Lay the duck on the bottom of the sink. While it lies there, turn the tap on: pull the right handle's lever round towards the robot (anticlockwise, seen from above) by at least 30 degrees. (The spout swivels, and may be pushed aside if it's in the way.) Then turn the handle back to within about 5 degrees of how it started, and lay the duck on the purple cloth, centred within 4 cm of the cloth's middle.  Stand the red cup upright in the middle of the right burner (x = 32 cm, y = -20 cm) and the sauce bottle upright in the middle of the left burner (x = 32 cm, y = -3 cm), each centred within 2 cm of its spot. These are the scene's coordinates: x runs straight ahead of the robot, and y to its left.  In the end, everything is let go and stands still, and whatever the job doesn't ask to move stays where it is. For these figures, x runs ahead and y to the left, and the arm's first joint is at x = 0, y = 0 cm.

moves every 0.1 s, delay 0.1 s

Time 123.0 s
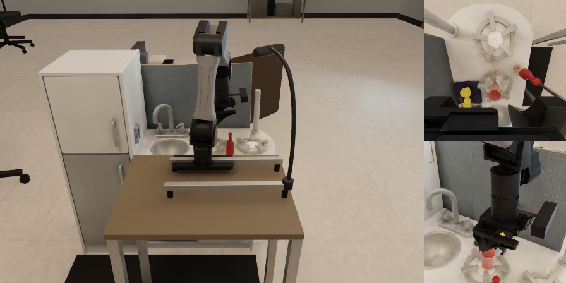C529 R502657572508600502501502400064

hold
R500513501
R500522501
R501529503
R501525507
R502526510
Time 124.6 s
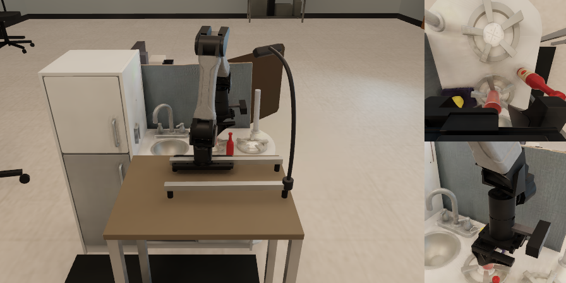C529 R502669571508600501501501400064

R501512505
R501512505
R501512504
R501510504
R501505504
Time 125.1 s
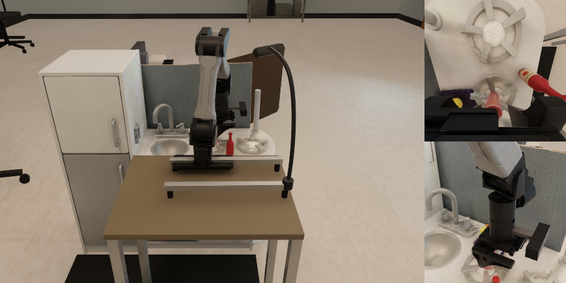C529 R502672571508600501501501400064

R500501504
R500500502
hold
hold
hold
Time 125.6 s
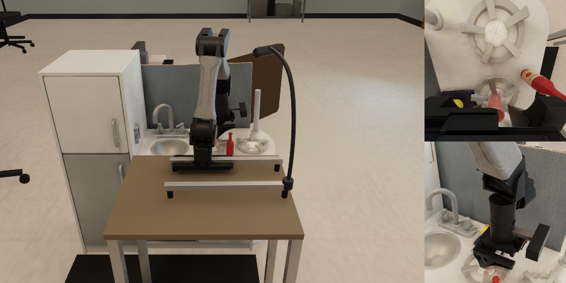C529 R502673572508600502501502400064

hold
R500500500499500501462
R500500500499500501462
R500499500499500501476
R500499500500500500489
R500499500500500500489
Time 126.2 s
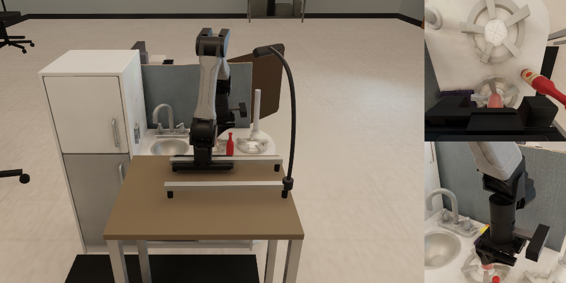C529 R502673572508600502501502400038

R500499500500500500489
R500495500
R500490500
R502480500
R503470500
R514469502
R524470503
R542478502
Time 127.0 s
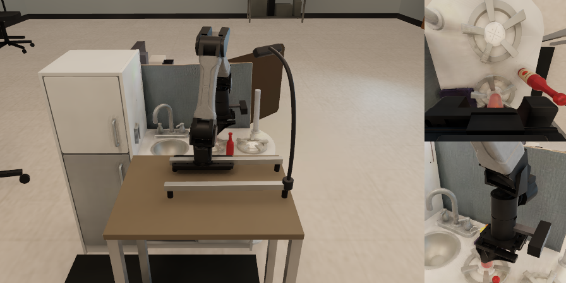C529 R504668572507600500502500400038

R553485499
R562489499
R567494498
R562499497499497499490
R555502493498496500490
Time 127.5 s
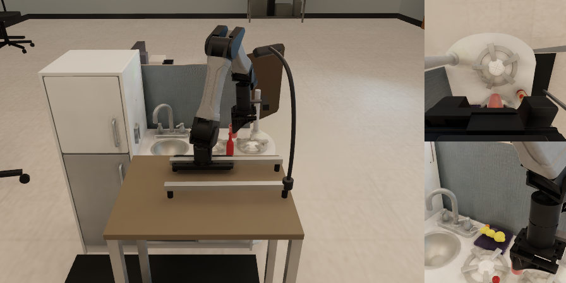C529 R526665574508600504498504400038

R541501492497496500490
R533500494497496500490
R522499494498497501490
R516499494498497501490
R508499493
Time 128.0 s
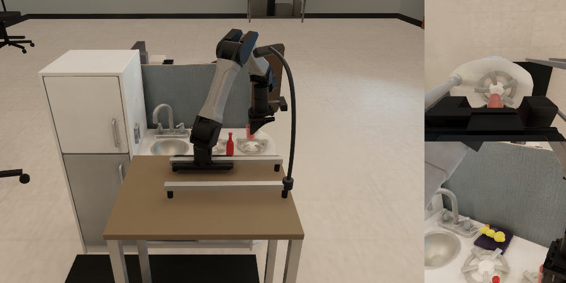C529 R543666573509600503501503400038

R504499495
R501498496
R501498497
R502498497
R502498498
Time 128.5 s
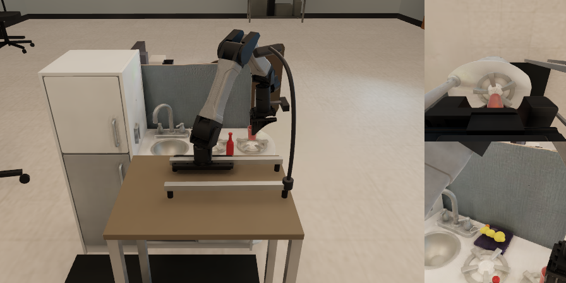C529 R543666572508600502502502400038

R502498498
R502499498
R501500498
hold
hold
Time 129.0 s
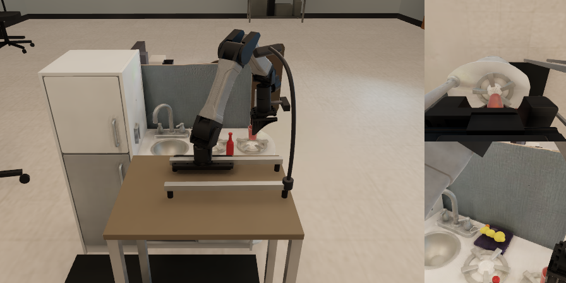C529 R544666572508600501502501400038

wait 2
R500501501
R500503501
R500506502
R500509503
R500511503
R501512505
R502513506502501498490
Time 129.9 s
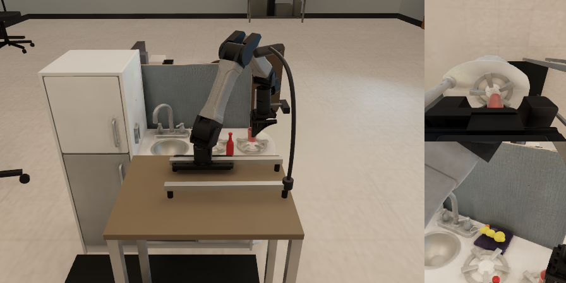C529 R543668571506600499502499400038

R502513506503501498490
R502512506503501498490
R501510505503501498490
R500508503
R499507502
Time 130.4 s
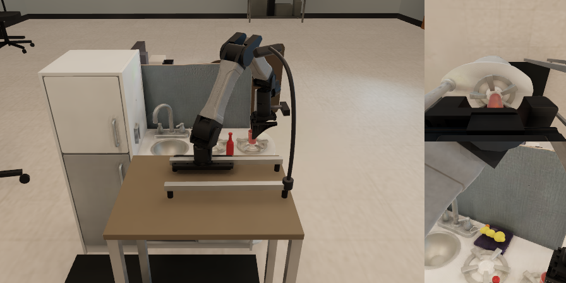C529 R544671572507600500502500400038

R498507501
R498507500
R497507500
R497505500
R498503501
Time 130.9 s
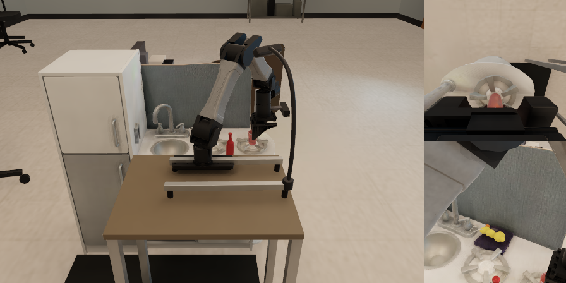C529 R544672572507600501502501400038

R499501502
hold
hold
hold
R500500500500500500517
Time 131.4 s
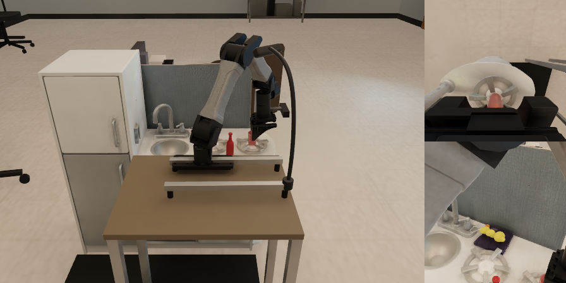C529 R544673572507600501501501400038

R500500500500500500517
R501500501500500499514
hold
hold
hold
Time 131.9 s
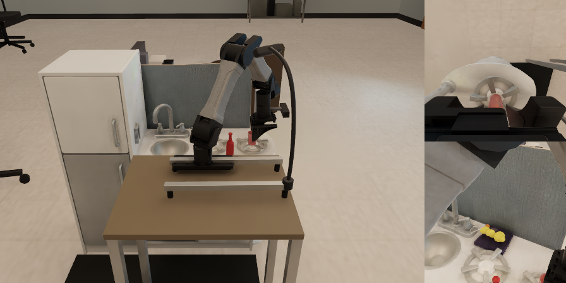C529 R544673572508600502500502400053

hold
R500495498
R500490498
R498477496
R497464494
R491455486
R488448480
R476447468
R466451456
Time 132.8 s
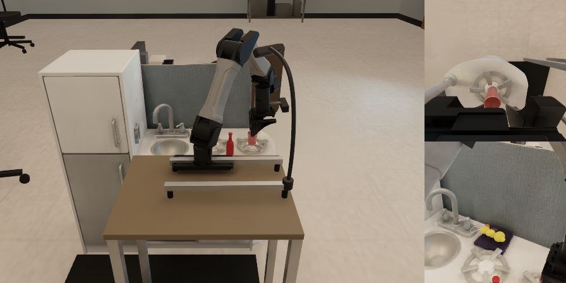C529 R541664569508600502500502400053

R458462453
R454470456
R458482468
R462490476
R474495486
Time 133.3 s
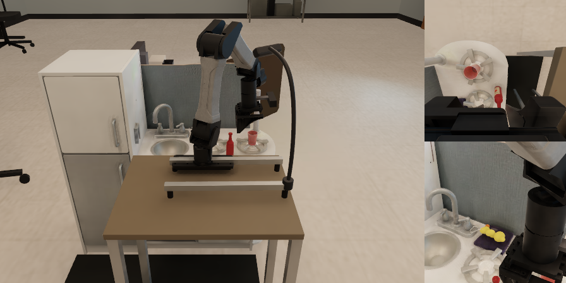C529 R525653553507600502502502400053

R483496491
R493494497
R498492500502501498500
R501491502503500498500
R501491502503500498500
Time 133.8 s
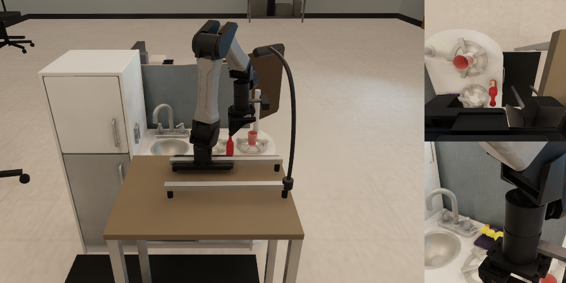C529 R519655549506600499501499400053

R501491502503500498500
R501491502503500498500
R501493501
R500496500
hold
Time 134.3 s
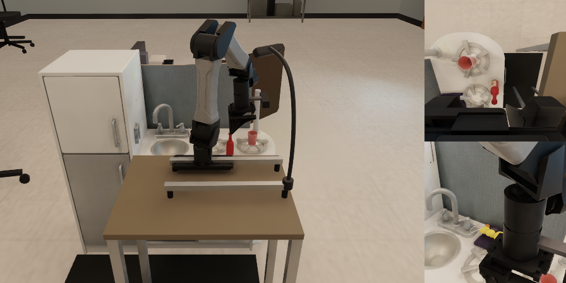C529 R520652550508600503501502400053

R499501498
R499501498
R499501498
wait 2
R500515500
R500528500
R501537502
R503531506
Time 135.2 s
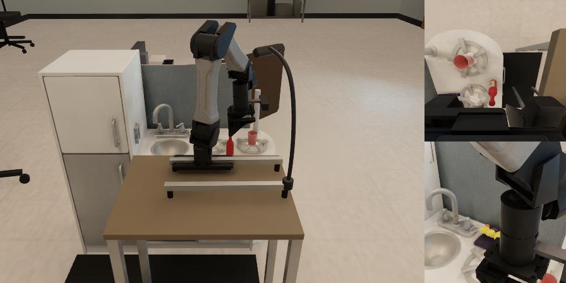C529 R518656548507600501501501400053

R506527510
R507523513504499497500
R506524512503499498500
R505523509
R505519508
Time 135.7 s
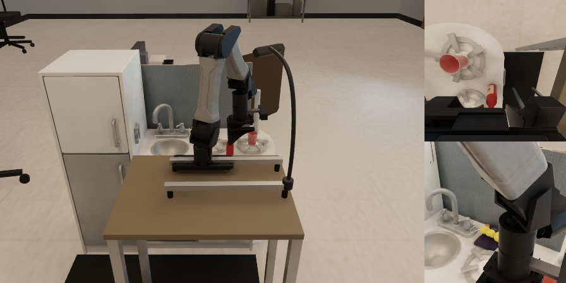C529 R518666548506600500501500400053

R505517507
R504516506
R503516506
R503516505
R503514505
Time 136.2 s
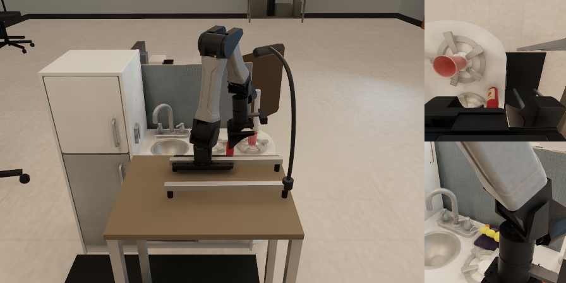C529 R519669549507600501501501400053

R503512504
R503509504
R502508504
R502507503
R502507503
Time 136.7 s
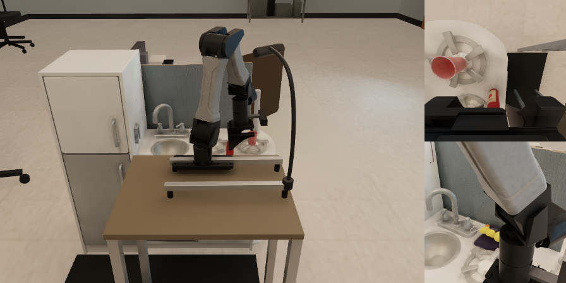C529 R519671550507600502501502400053

R502506502
R502503502
R501501502
hold
hold
